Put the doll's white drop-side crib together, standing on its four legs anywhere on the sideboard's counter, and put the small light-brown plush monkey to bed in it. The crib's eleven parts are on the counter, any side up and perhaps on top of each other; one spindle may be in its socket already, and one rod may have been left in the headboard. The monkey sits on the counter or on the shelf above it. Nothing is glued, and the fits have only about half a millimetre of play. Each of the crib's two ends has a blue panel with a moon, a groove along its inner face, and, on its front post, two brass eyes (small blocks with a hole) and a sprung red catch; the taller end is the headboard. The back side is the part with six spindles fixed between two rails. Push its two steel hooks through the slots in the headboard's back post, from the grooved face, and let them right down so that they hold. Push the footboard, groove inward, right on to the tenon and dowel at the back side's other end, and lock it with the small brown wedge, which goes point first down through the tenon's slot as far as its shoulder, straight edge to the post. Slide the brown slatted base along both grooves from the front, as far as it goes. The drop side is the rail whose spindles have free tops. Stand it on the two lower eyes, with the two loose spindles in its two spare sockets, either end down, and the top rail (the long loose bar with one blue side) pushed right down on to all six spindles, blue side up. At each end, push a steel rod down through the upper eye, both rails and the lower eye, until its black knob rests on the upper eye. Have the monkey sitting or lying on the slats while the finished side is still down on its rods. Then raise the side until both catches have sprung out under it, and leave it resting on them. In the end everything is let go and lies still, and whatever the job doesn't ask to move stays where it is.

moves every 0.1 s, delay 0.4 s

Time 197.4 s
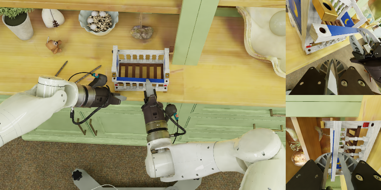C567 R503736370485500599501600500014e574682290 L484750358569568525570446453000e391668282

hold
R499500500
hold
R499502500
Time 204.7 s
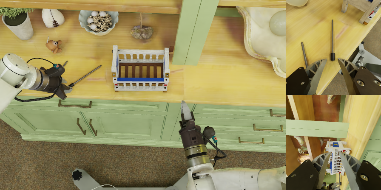C567 R534740350483500599504600500022e597678271 L429759376535588531562502422029e392659284

L504507501
L503505501
L502502500500500499470
L501501500500500499470
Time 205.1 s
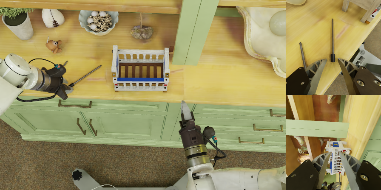C567 R534740350483500599504600500022e597678271 L430761376535588530562502422029e393660285

L501501499499500500484
L501501499499500500489
L501501499500500500489
L500501499500500500489
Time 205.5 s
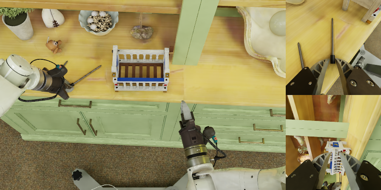C567 R534740350483500599504600500022e597678271 L430762377536588531562502422012e394660286

hold
hold
hold
hold
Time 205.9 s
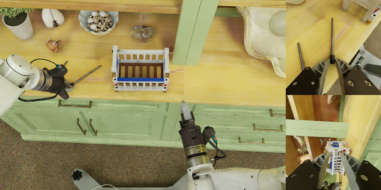C567 R534740350483500599504600500022e597678271 L430762377536588530562502422012e394660286

L500492500
L501482500
L502475505498495497490
L503474510497491494490
L507472515495486490490
L511470517492482488490
L518467518491480487490
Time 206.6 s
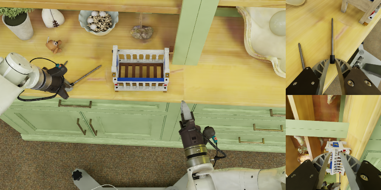C567 R534740350483500599504600500022e597678271 L431757376536589529564499423012e394659285

L523466516491480487490
L528464514490480487490
L531463513489480486490
L536461512489481486490
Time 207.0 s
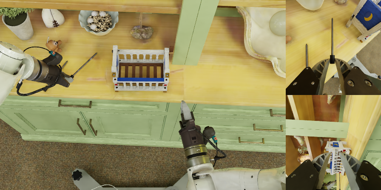C567 R534740350483500599504600500022e597678271 L434747380542586528580479444012e395658287

L537461509488481487490
L541461507488482487490e509480507
L541460505487482488490
L543460502486483488490
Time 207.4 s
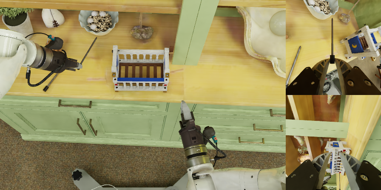C567 R534740350483500599504600500022e597678271 L446733384550582527586456475012e398656289

L546459501486483487490
L548460500485482488490
L548461498484483488490
L554457496481480483490e528578511
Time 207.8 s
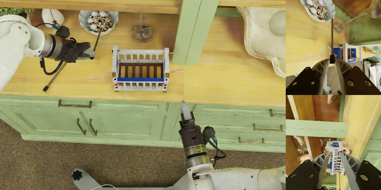C567 R534740350483500599504600500022e597678271 L461720386558577526579439506012e401653291

L559452492476477479490e533562511
L561451487473476477490e536547511
L562454483473479477490e534531510
L557463486480485481490
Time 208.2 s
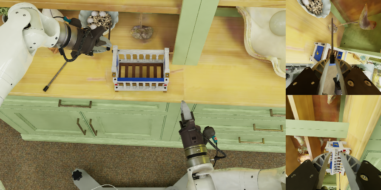C567 R534740350483500599504600500022e597678271 L476709388560575527569434530012e406659294

L546472490483486486490
L540477490483486488490
L539479489482487487490
L535484487481487487490e523518501
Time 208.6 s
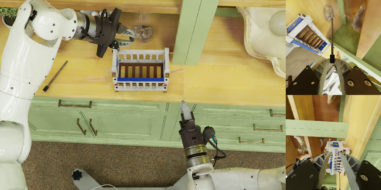C567 R534740350483500599504600500022e597678271 L497693384571566523535438571012e417673297

L532487487481487487490e523521499
L528492485481488487490
L523496485480488487490
L515502486482490489490
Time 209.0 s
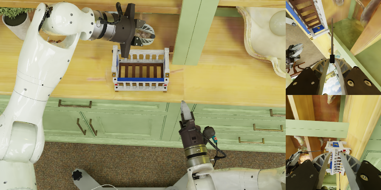C567 R534740350483500599504600500022e597678271 L511686380577560522507458590012e424677298

L510505487485492491490e517527490
L505505490489494493490e519525490
L507503490492496493490
L504505494495497496490
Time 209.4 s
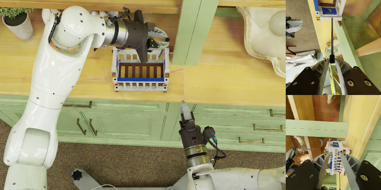C567 R534740350483500599504600500022e597678271 L520685374582553520486486598012e430686296

L501507498498498498490
L500503500e509506497
Le509503499
L503496499
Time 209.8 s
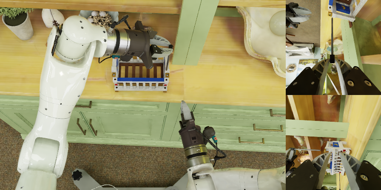C567 R534740350483500599504600500022e597678271 L522688371585549519478499598012e435693293

L501497499
L500498500
L500498500
L500498500
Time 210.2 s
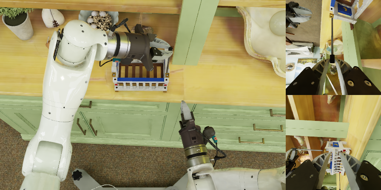C567 R534740350483500599504600500022e597678271 L522690371585549520477500597012e436696292

hold
L501502499
L502506498500500501490
L501506499
L501504500
L501503500
L501504500
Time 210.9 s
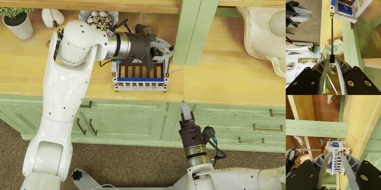C567 R534740350483500599504600500022e597678271 L522690370585549520477500597012e437696291

L500504500e506503498
L500505500e506503498
L502503499
L501505500
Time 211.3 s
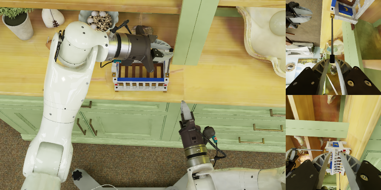C567 R534740350483500599504600500022e597678271 L522691370585549520477500597012e437697291

L500505500
L500505501
L500505501
L500503501
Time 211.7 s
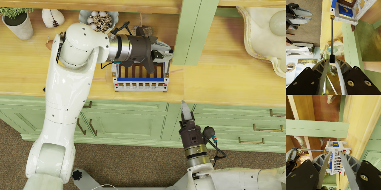C567 R534740350483500599504600500022e597678271 L522693370585550520478500597012e438698290

L499502501
hold
hold
hold
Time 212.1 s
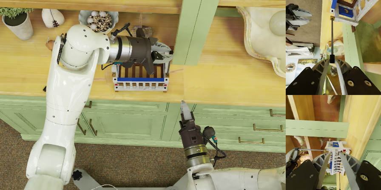C567 R534740350483500599504600500022e597678271 L522694370585550520478500597012e438698290

hold
L500503501
L500505500
L500515500
L500524500
L500520500
L500512499
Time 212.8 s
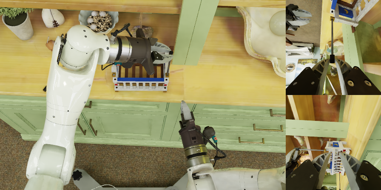C567 R534739350483500599504600500022e597678271 L522695370585550520477500597012e438699289

L501507499
L501507499
L501514499
L501520499
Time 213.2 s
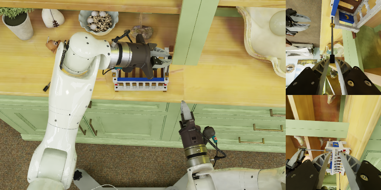C567 R534739350483500599504600500022e597678271 L522702371584550520477500597012e439702287

L500522499
L501512499
L501510499
L501510500
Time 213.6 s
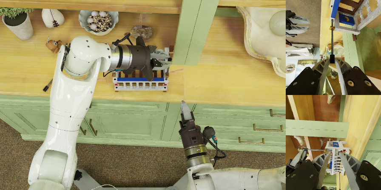C567 R534739350483500599504600500022e597678271 L522707371584550520477499597012e439703286

L501511499
L501508499
L501506499
L501506499
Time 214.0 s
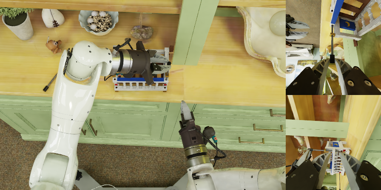C567 R534739350483500599504600500022e597678271 L522712371584550520477499597012e439705284

L501506499
L501506499
L501505499
L501503499e506501499
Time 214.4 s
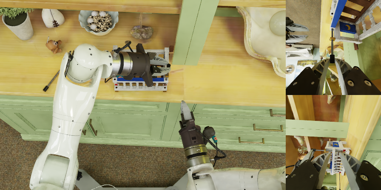C567 R534739350483500599504600500022e597678271 L522715371584550520477499597012e439706283

Le506501500
hold
hold
hold
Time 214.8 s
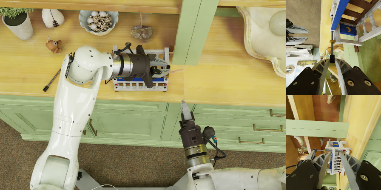C567 R534739350483500599504600500022e597678271 L522717371584550520477499597012e440707282

L500503500
L500507500
L500508500
L500507501
L500507501
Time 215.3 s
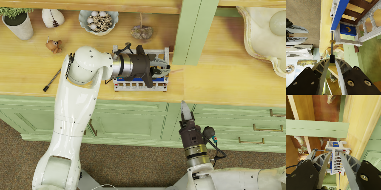C567 R534739350483500599504600500022e597678271 L522717371585550520477500597012e441707282

L500507500
L500507500
L500507501
L500504501
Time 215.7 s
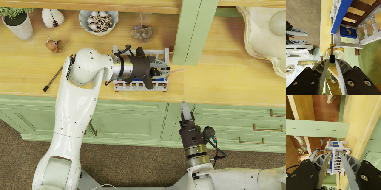C567 R534739350483500599504600500022e597678271 L522720371584550520478500597012e441708282

L500503500
L500504500
L500504501
L500505501
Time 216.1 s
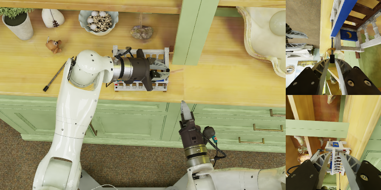C567 R534739350483500599504600500022e597678271 L522723371584550520477500597012e441708281

L500505501
L500505501
L500503501
hold
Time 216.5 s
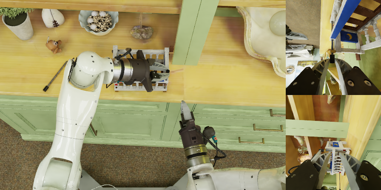C567 R534739350483500599504600500022e597678271 L522724371585550520478500597012e441709281

hold
hold
L499501500500499500515
L499501500500499500515
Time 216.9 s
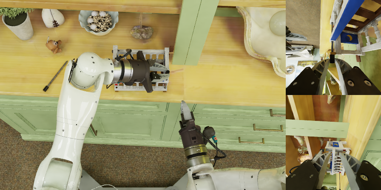C567 R534739350483500599504600500022e597678271 L522725371585549520478500597012e441709280

L499500500499500500512
L500498501
L500498501
hold
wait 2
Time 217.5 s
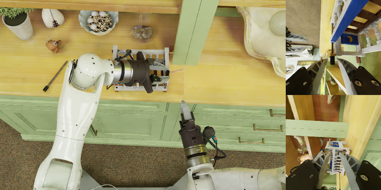C567 R534739350483500599504600500022e597678271 L522726371585550520477500597025e441709280

hold
L493496498
L486492496
L481490494500498501500
L480492491499497502500
L477496486498493504500
L473500483497490506500
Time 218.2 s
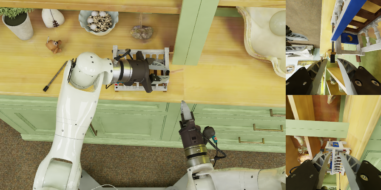C567 R534739350483500599504600500022e597678271 L520724370585549519477501597025e440710279

L463505483496489507500
L452509486496489507500
L443512492496489507500
L440514494496490507500
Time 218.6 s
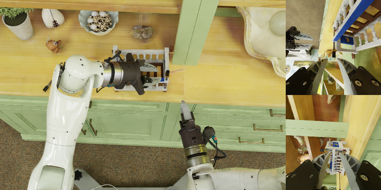C567 R534739350483500599504600500022e597678271 L511721365580554525468503595025e433713275

L439515497497491507500e462496483
L439515499497491506500e463494484
L437516501496491506500
L437516502496491506500
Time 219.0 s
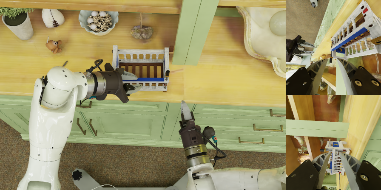C567 R534739350483500599504600500022e597678271 L491725361571562533454506589025e423715267

L439517503496491506500
L439517504496491506500
L440517505496492505500
L439518506497492505500
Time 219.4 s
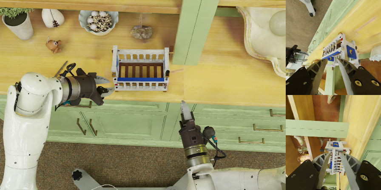C567 R534739350483500599504600500022e597678271 L467730362562569538443506582025e411713262

L440518508496491506500
L440518510496490506500
L442517514496490506500
L442517516496489507500
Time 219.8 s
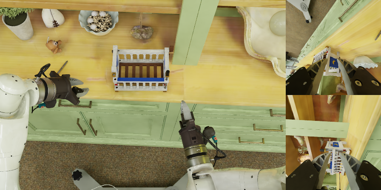C567 R534739350483500599504600500022e597678271 L444736364553575541434506575025e403710260

L452514517496490507500
L462513517496491506500e495486514
L476510516496492505500
L484508515496493505500
